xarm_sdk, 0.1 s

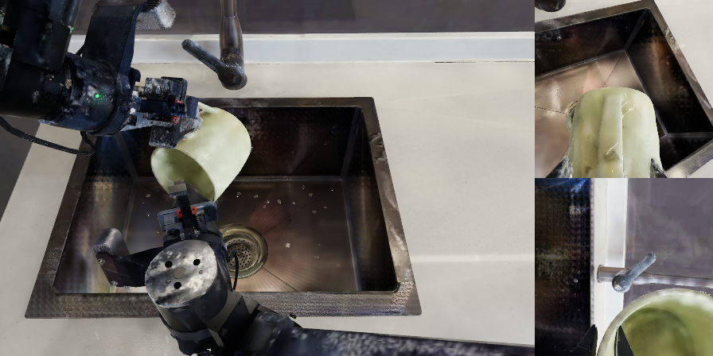R 374 52 323, 96 23 -17, 17 3 99, 11. L 399 53 427, 48 -47 -74, -43 -86 27, 47. Camera 74 -37 756, 60 -2 -80, -3 -100 0
right.set_servo_cartesian([374.2, 51.5, 323.5, 99.9, -0.6, 103.6])
right.set_gripper_position(111)
left.set_servo_cartesian([398.8, 53.1, 426.8, 159.8, -38.0, -13.9])
left.set_gripper_position(453)

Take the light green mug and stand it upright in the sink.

right.set_servo_cartesian([374.2, 51.4, 323.3, 100.0, -0.5, 103.6])
right.set_gripper_position(0)
left.set_servo_cartesian([403.8, 48.3, 420.8, 159.9, -38.4, -14.1])
left.set_gripper_position(441)
